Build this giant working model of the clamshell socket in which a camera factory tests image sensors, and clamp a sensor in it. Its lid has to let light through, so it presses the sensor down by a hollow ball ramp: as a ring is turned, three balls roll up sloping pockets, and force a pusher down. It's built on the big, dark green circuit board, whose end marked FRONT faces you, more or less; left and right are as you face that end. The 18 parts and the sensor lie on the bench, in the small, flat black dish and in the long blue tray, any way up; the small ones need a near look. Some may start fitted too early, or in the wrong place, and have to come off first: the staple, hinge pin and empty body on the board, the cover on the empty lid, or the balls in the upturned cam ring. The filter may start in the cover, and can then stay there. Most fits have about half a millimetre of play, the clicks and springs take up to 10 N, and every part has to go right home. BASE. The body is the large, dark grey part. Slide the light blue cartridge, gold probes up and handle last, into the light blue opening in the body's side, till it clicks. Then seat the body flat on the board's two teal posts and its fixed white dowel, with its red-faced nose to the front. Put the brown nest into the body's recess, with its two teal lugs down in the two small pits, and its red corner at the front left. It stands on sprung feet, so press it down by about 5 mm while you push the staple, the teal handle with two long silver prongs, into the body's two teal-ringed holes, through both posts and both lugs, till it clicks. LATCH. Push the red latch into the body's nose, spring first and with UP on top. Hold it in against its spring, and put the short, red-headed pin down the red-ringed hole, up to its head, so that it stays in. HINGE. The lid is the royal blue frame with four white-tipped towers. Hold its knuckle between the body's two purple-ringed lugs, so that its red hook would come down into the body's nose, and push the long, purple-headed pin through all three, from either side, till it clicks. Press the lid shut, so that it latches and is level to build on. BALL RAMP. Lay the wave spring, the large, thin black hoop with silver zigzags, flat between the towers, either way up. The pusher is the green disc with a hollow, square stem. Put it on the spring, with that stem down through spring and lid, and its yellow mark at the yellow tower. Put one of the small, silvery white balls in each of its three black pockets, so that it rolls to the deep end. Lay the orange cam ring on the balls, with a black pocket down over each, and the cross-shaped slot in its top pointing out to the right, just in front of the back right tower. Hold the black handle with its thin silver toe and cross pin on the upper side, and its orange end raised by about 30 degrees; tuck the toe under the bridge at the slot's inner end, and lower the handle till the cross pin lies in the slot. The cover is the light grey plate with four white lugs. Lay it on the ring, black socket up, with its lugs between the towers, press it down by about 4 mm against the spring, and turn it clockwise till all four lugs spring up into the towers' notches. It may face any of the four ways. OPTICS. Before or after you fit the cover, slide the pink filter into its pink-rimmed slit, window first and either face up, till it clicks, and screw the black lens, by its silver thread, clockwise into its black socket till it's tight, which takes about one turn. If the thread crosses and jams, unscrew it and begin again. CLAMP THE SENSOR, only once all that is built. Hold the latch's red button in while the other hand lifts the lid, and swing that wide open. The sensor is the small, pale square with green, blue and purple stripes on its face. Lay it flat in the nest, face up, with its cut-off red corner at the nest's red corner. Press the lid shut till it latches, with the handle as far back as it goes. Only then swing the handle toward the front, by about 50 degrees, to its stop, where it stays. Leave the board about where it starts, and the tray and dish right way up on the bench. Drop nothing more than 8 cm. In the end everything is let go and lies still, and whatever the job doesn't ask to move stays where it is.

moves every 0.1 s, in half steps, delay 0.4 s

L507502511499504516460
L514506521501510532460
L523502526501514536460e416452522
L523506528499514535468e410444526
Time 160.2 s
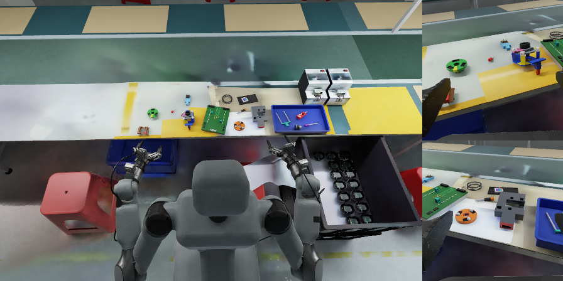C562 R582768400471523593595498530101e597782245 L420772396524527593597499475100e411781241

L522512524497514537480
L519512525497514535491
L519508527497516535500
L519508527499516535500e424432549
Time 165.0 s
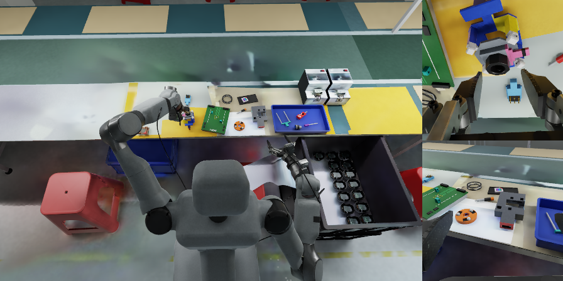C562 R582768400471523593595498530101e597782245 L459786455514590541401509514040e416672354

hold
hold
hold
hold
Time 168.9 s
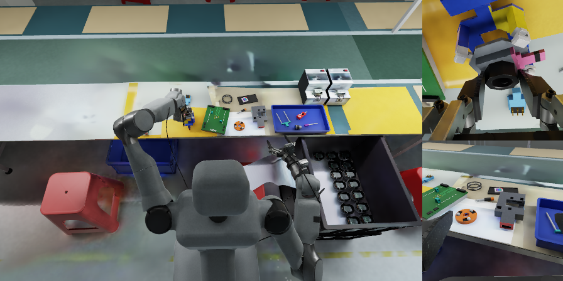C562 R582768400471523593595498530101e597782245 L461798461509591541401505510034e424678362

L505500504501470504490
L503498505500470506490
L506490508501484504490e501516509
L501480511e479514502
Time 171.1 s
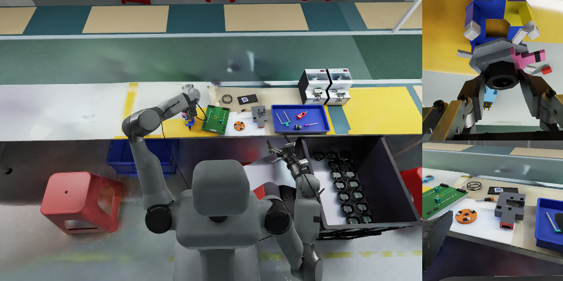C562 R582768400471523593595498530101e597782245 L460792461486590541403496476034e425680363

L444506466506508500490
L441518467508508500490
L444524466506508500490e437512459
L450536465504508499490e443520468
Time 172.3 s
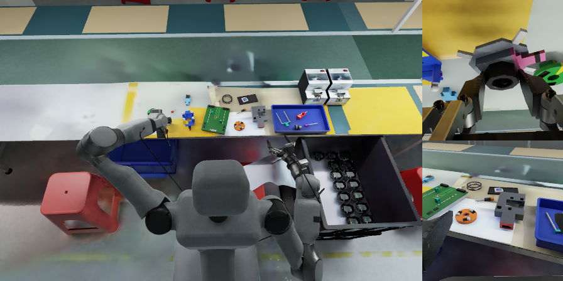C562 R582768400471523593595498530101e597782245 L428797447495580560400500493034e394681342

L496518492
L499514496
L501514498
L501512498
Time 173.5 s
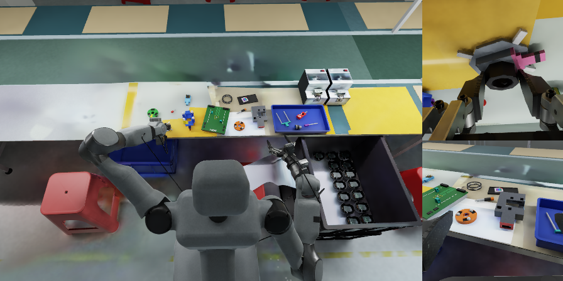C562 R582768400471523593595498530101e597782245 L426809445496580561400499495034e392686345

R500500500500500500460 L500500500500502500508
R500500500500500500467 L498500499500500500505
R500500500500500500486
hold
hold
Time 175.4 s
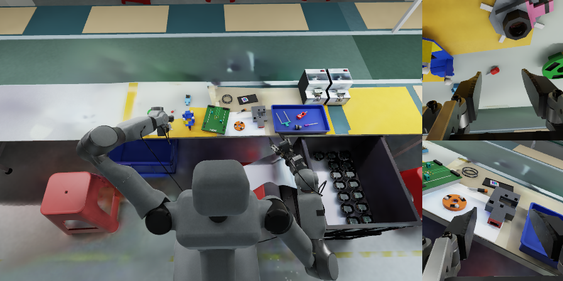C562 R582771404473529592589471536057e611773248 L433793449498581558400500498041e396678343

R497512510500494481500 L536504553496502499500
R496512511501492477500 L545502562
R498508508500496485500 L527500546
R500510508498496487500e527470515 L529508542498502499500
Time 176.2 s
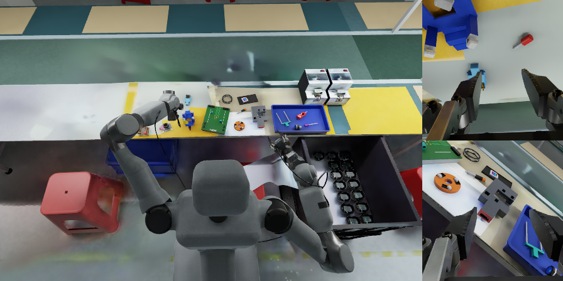C562 R582774408474536590575449542057e623762254 L446792469500584555400499501041e412682358

R499512510500492479500 L526540544496502499500
R498512512499492477500 L536552547494504498500
R498510508498494487500 L520534531
R497512510498492480500 L503510516
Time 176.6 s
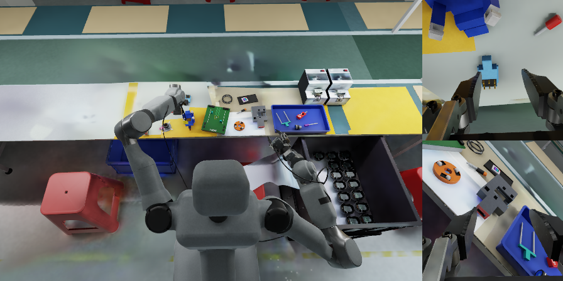C562 R582775410475539589565439545057e628757258 L453795478501585553400499502041e421689366

R499518516499488470500 L501500504
R497518518498484466500 L504500501
R499520516496484465500 L504502499
R497518518498484468500 L504502499
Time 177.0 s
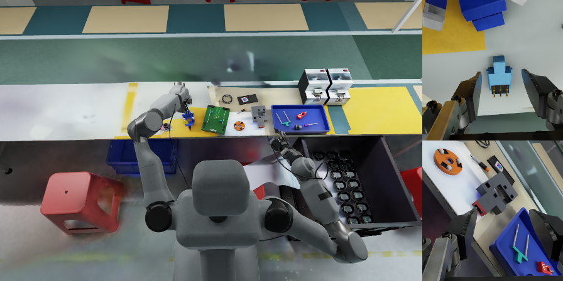C562 R581777413477543587554431548057e632751263 L457802485502586550400500504041e429697371

R498518520498484468500 L506502500
R498520518496482467500 L504502499
R498518518496482467500
R500518519498482468500
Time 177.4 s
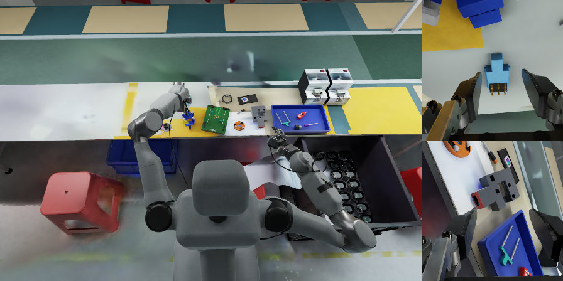C562 R581780417478549584529421554057e638742272 L457802485502586551400500504041e429697371

R498516518498480468500
R499520516496480467500
R500518519496480467500 Le492508500
R500520519495480469500 Le492508500
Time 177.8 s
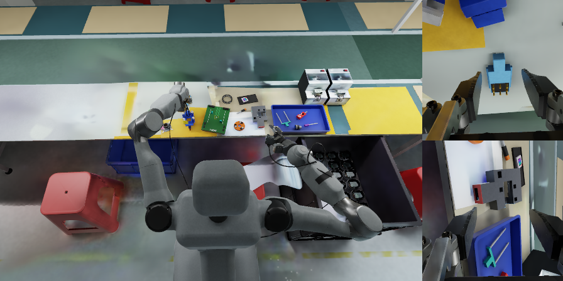C562 R580783421480556581502418557057e642732283 L457802485502586551400500504041e429697371

R500518519495480469500
R501518517495480469500
R500518519497478470500
R500520519494478471500
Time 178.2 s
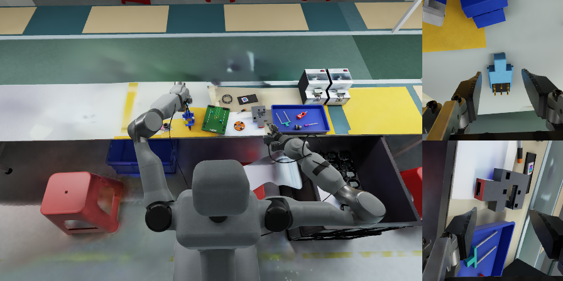C562 R580786425483562577474422557057e643722294 L458802485502586551400500505041e428698371

R501520517494478471500
R502516520496476472500
R503520518494476471500
R502520520494478471500
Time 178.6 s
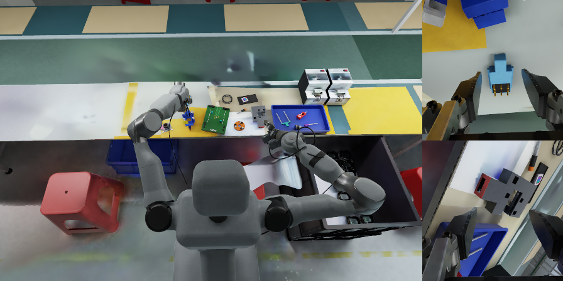C562 R579788429485567572449432553057e642713305 L458802485502586550400500504041e428698371

R500518519494476473500
R502518520494476473500
R506518521494476473500
R502518520494474473500
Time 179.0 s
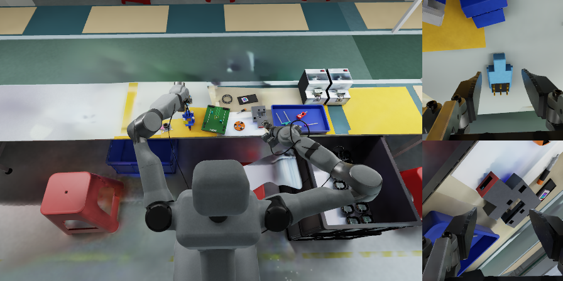C562 R579791433487573568427447543057e639705315 L458802485502586551400500504041e428698371

R502518520494474473500
R500518519493474475500
R502516520495474475500
R505510512496486486500
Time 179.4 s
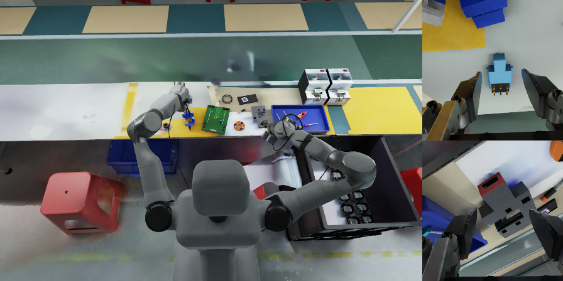C562 R578795437490578562411465529057e633698325 L457802485502586551400500504041e428698371

R503510509495488488500
R502512513497482484500
R500512513497482484500
R503512509496484486500
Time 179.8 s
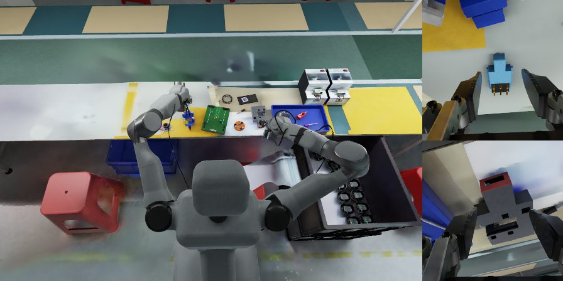C562 R577797441493581558402482513057e628693333 L457802485502586551400500504041e428698371

R503512511496484486500
R503512511496484486500
R501508509497488491500
R503504505497496495500
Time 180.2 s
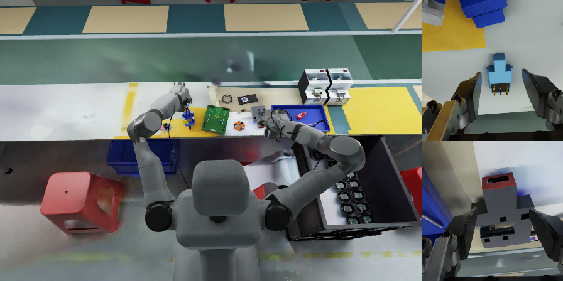C562 R577799443494583555400492501057e624691338 L457802485502586551400500504041e428698371

R504504501
Re504506499
hold
hold
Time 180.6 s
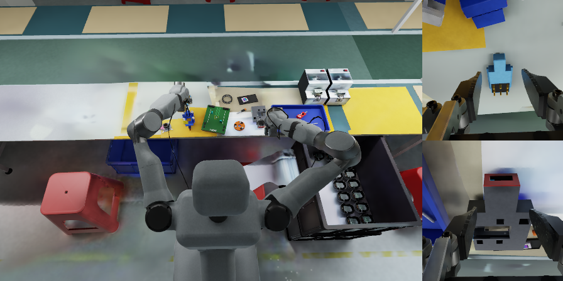C562 R577800445495585552400500492057e621689341 L457802485502586551400500504041e428698371

hold
hold
R497516510 L500518508499500502489
R497528518501498503500 L500532515499500502489
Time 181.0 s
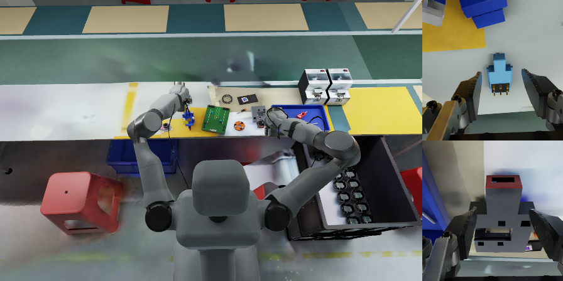C562 R577801445496585552400501492057e621690342 L457802485502586551400500504041e428698371

R498528514 L505530512500500500493
R502522513 L501524511
R496520513 L500518513
R498518512 L503518511
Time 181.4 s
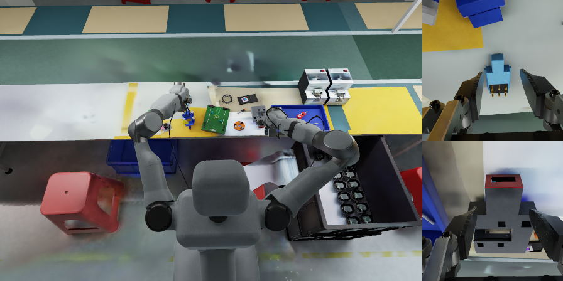C562 R577803446496585552400500491057e620691343 L457804486502586550400499504035e428700372

R500516508 L501514511
R500512508 L501512509
R497512510 L501512509
R499512510 L503514509
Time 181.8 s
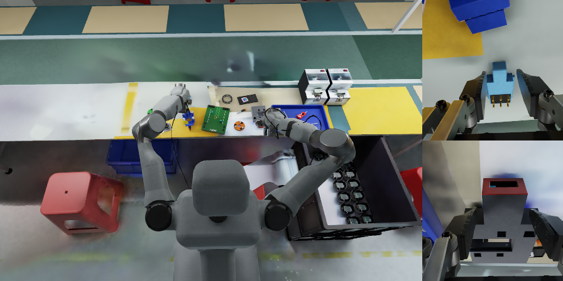C562 R577808449495585552400500491057e618693346 L457809489502586550400500504031e431705374

R500512508 L501512509
R499506504 L501506504
hold
hold
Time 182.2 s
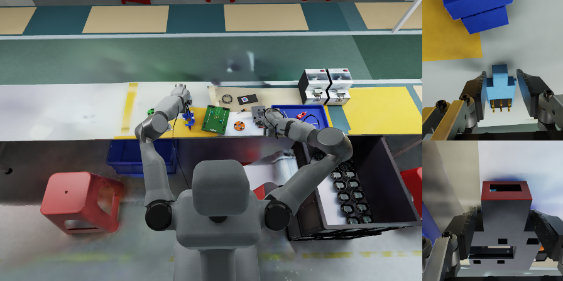C562 R577810450495585552400500491057e617694348 L457812490502586550400500504031e433707374

hold
R497500501500500500469 L502500501500502500475
R500500500500500500469 L502500501500502500475
R500500500500500500480 L500500500499500502484
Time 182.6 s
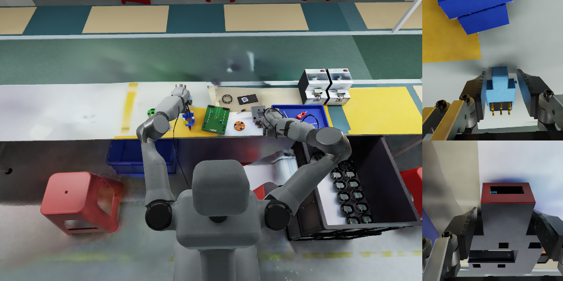C562 R577811451495585552400500491057e617695349 L457813491502586550400500504031e433709375

R500500500500500500487 L500500500500500500491
R500500500500500500487 L502500501500500500491
R500500500500500500487 L500500500500500500491
hold
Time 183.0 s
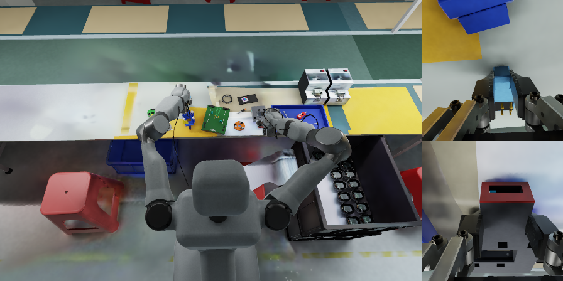C562 R576811451495585552400500491040e617695349 L457813491502586550400499504015e434709375

hold
R496464499499502502490 L501456496
R492426498500506506490 L500412494499500497490
R480430504503510516490 L502394492502500492490
R474462502502512520490 L504408487505500491490
R475486494500512521490 L508430475500500492490
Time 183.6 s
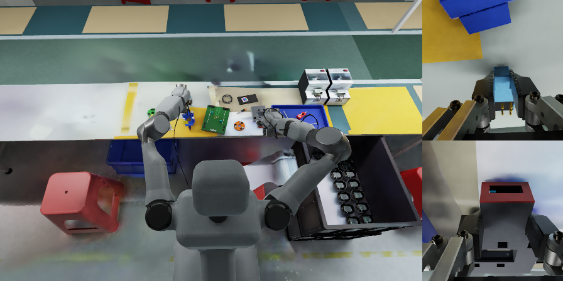C562 R576811451495585552400500491040e617694349 L458812490501587550400499504015e433708375

R484488499500508513490 L509456484
R484488497500508513490 L507452485502502494490
R476484497500510519490 L506444473500502492490
R474482496500512521490 L506426473501500490490
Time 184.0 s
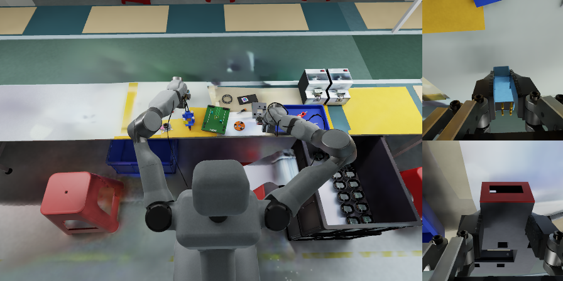C562 R572800450489584553401487500040e620692344 L458794487506586550400504504015e427696370

R484488499500508513490 L507452483502500494490
R484488499500506513490 L509458478502502494490
R478486497498510518490 L511450466501502490490
R476484497499512523490 L509428465502500488490e477444459
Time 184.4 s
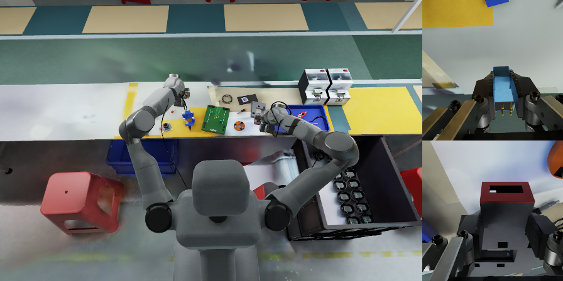C562 R569799450483583553403477506040e622693342 L458785483510586550400509504015e422689366

R484490497500506513490 L507452479502500492490e496458474
R484492497498506514490 L504460474502502494490
R476486497498508520490 L507456458499502491490
R478484497497510522490 L508438454500500487490
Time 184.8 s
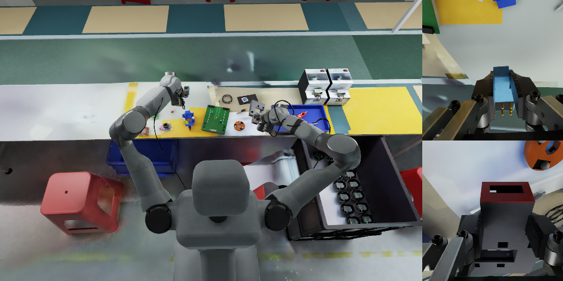C562 R565796449477581554407465513040e624695340 L460775477515585551401515505015e417683361

R486492498498506514490 L508458473502500492490
R484490499500504515490 L510466468500502492490
R478486497498508520490 L513462452499502489490e478468457
R478486495495508523490 L513446445502502486490e473462445
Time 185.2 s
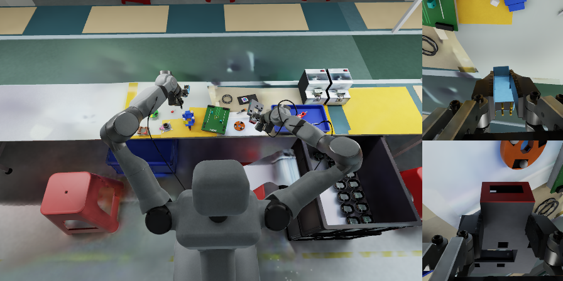C562 R561794448470579554413454519040e626696338 L461766471521584551402521505015e413675354

R484490497498504514490 L508466467502502492490
R490492499498506514490 L506476462500502492490
R480486498496506520490 L513470445498502487490
R476486497495506523490 L516460436499502483490
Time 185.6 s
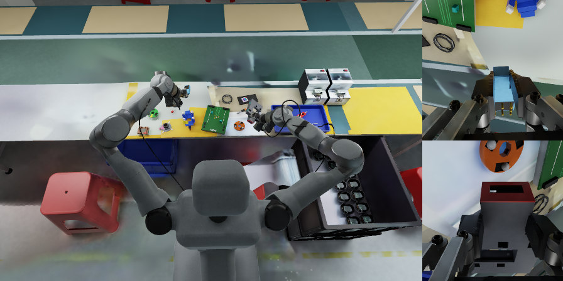C562 R558792448463575554421443525040e628698336 L463758463528582551404529505015e407671347

R485490500498504514490 L512476462500502492490
R490492499498504514490 L513484458501502490490
R480486496495506522490 L518482443500502485490
R480488496493506523490 L520478431499502483490e463496444
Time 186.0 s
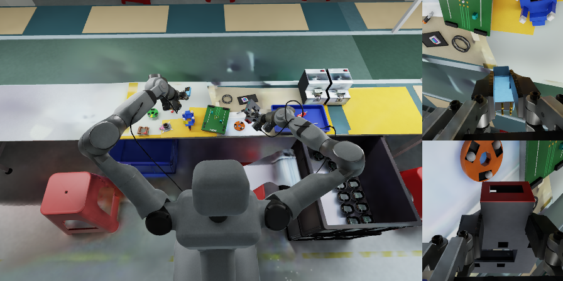C562 R554790447455571554431434530040e629700335 L465752454535579550407537506015e401667338

R488492498496502513490 L516486457499502489490e485492466
R489490501496502513490 L514494456499502489490
R482486498493504521490 L520498441498502485490
R482486498493506523490 L525498428497504482490
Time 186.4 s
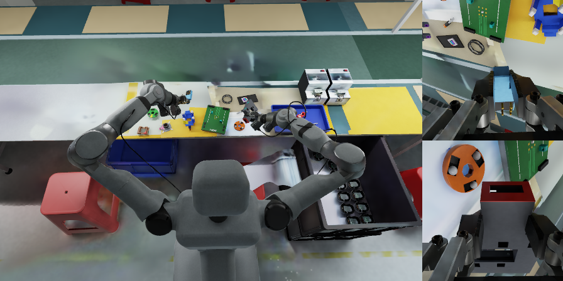C562 R550788446448567553441427534040e630702334 L468748443543576550411545507015e394668330

R490492499496504513490 L518498455499502489490
R488492498496502513490 L519506458500502487490
R480486498493502521490 L528512444499504483490
R482486498493502523490 L530520432495504482490
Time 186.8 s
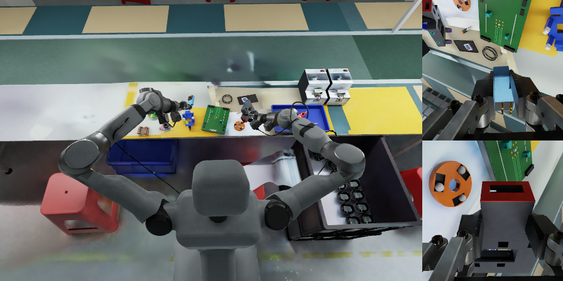C562 R547785445441562552452421539040e631704334 L471747433550572548416554508015e389669322

R491492501496502513490 L519510458497502489490
R489492501493502515490 L522516463499502489490
R482486498492502520490 L533526456498502485490
R480488498491502522490 L539540443495504482490
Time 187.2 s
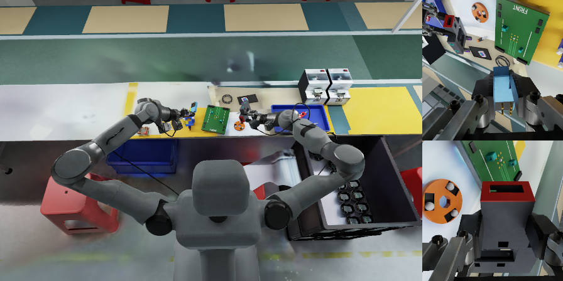C562 R543783444434556550463418544040e631705334 L475748423559566547423563508015e382674317

R488492498496500513490 L522528463495504488490
R488492498494500513490 L524532472495504488490
R482486498492500520490 L534542473497504484490
R478488497489500522490 L540558460495504484490
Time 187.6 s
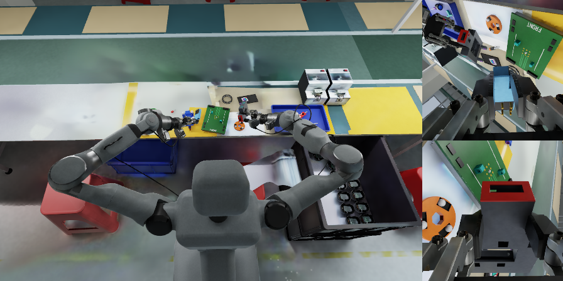C562 R540781444428550548475416549040e631707334 L481752414566560545429570509015e378680314

R489494501494502513490 L523536474495502490490
R487492500494500513490 L526538483495502490490
R480486496490498520490 L536546492496502486490
R478488497487498521490e497524510 L540566485493504487490
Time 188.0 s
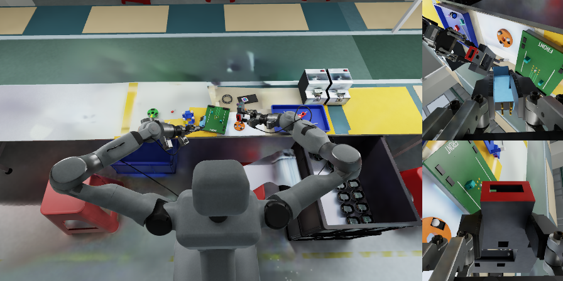C562 R537779443422543546486417554040e630709336 L487760408573554542437577509015e375685315

R489494501494500513490e501524503 L523540493496502492490
R484488499490500518490 L508516507
R474480496483498528490 L505496523
R468482494480496529490 L503496518
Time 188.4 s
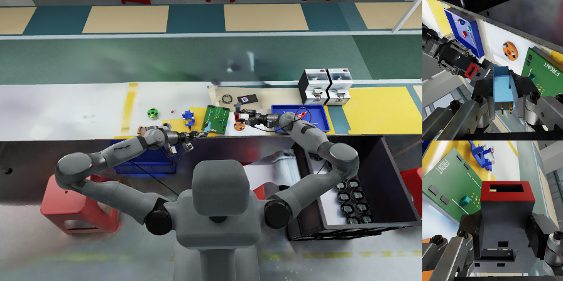C562 R533777442417536543496420560040e630710338 L493769405578548539445583508015e376689321

R468484494478496529490 L500498506
R468482496478494529490e491542516
R468482496478494529490e491550514
R470478497476494528490
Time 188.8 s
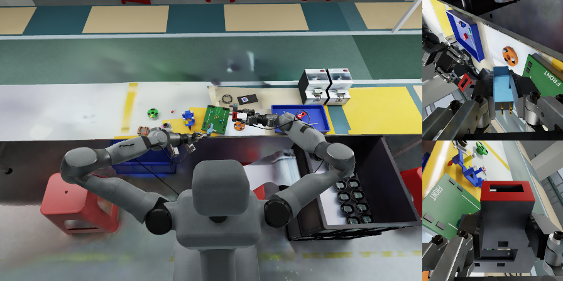C562 R528774441411525538508427568040e628715340 L495772406579547538447584507015e378690326

R466480494475492526490
R464478495475492526490
R464480495475492526490e484538518
R464480495474492523490e483540515
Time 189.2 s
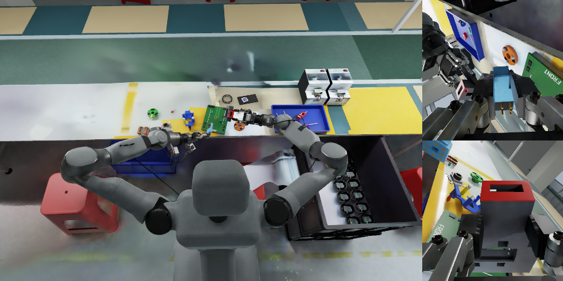C562 R522770440406511531520443580040e626721344 L495772407579547538447584507015e378690326

R466478496472490523490
R468478496474490521490
R471484497480492517490
R478488497484494512490
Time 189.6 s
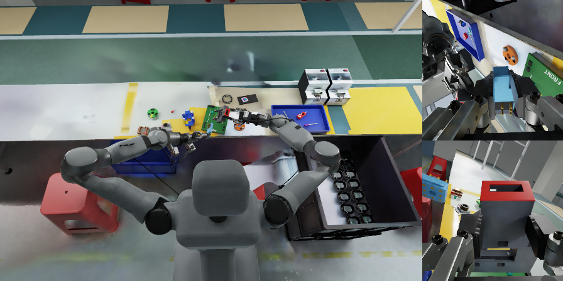C562 R514766438403499524523464590040e622727349 L495772407579547538447584507015e378690326

R487492500490496505490
R490492499492496506490
R488492498491496508490
R484494497489496507490e488494513
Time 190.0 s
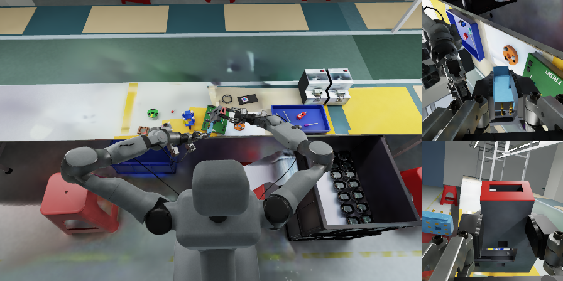C562 R508762437402489519521484596040e618732352 L495772407579547538447584507015e378690326

R486492498490496505490e489490513
R486494498491496503490
R488492498492496506490
R492496498495498503490
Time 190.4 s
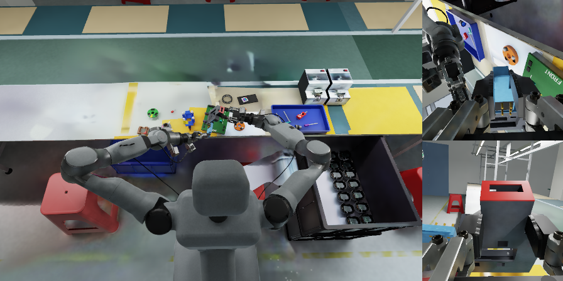C562 R506760436403485517518492598040e617733353 L495772407579547538447584507015e378690326

hold
hold
hold
hold
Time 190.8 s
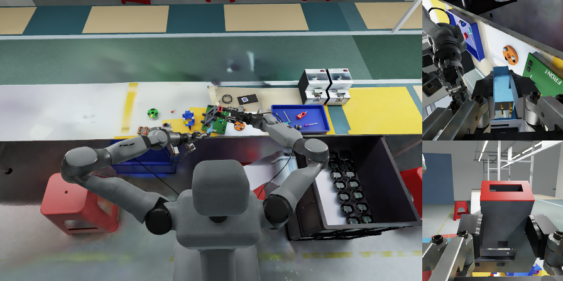C562 R503759436403483515516499599040e615733355 L495772407579547538447584507015e378690326

L503498503
L506496506502498501490
L505496504
hold
hold
